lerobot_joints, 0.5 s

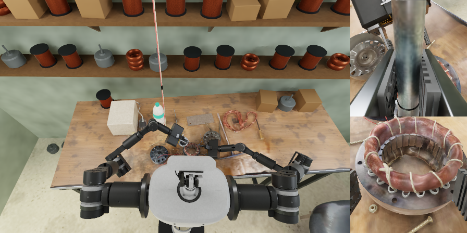R joints -60 50 27 -95 98 35 -64, 417 -125 87, 14 84 -52, 99 -16 0, 66. L joints -117 -85 142 -99 -66 70 66, 433 -13 195, -20 -81 -54, -87 41 -29, 12. Camera -178 43 1380, 57 2 -82, 2 -100 -1
{"right_j1.pos": -60.0, "right_j2.pos": 49.6, "right_j3.pos": 27.1, "right_j4.pos": -95.1, "right_j5.pos": 97.8, "right_j6.pos": 35.0, "right_j7.pos": -64.2, "right_grip.pos": 82, "left_j1.pos": -117.1, "left_j2.pos": -85.2, "left_j3.pos": 141.5, "left_j4.pos": -98.7, "left_j5.pos": -66.1, "left_j6.pos": 69.9, "left_j7.pos": 66.4, "left_grip.pos": 15}

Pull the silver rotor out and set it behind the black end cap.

{"right_j1.pos": -55.1, "right_j2.pos": 49.8, "right_j3.pos": 24.1, "right_j4.pos": -96.9, "right_j5.pos": 91.6, "right_j6.pos": 37.0, "right_j7.pos": -55.4, "right_grip.pos": 82, "left_j1.pos": -121.6, "left_j2.pos": -84.5, "left_j3.pos": 145.3, "left_j4.pos": -97.4, "left_j5.pos": -64.1, "left_j6.pos": 74.5, "left_j7.pos": 71.2, "left_grip.pos": 0}
